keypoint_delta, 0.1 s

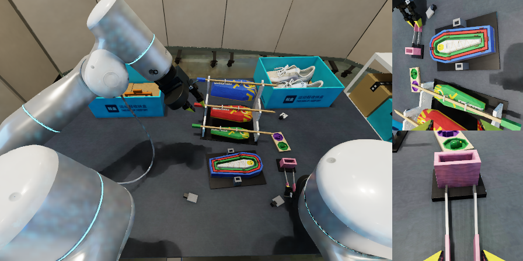R 388 719 255, 11 74 66, 99 -1 -16, 34. L 9 458 467, 57 82 1, -82 57 -2, 40. Camera 736, 0 79 61, 100 0 0

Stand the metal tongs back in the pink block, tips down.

R498500500524500496477500502 L500500500496502500504498500
